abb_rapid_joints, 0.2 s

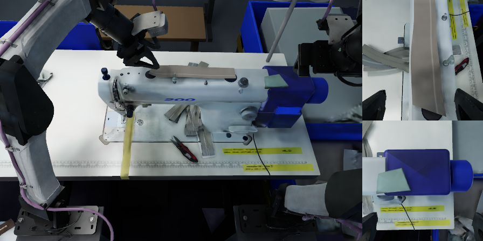R joints -14 75 91 -79 -5 -12, 276 -337 319, 47 -2 -88, -1 -100 2, 90. L joints -20 110 113 -75 40 64, 352 40 277, -1 -68 -73, -100 1 0, 64. Camera -134 -1 758, 52 -4 -85, -2 -100 4
T_ROB_R: MoveAbsJ [-13.8,75.0,91.4,-79.0,-5.1,-12.0], vmax, fine, tool0;
T_ROB_R: g_MoveTo 89.6;
T_ROB_L: MoveAbsJ [-20.5,110.3,113.1,-75.2,39.8,63.6], vmax, fine, tool0;
T_ROB_L: g_MoveTo 64.3;

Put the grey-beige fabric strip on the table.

T_ROB_L: MoveAbsJ [-22.3,108.1,105.0,-66.7,38.7,60.5], vmax, fine, tool0;
T_ROB_L: g_MoveTo 63.2;
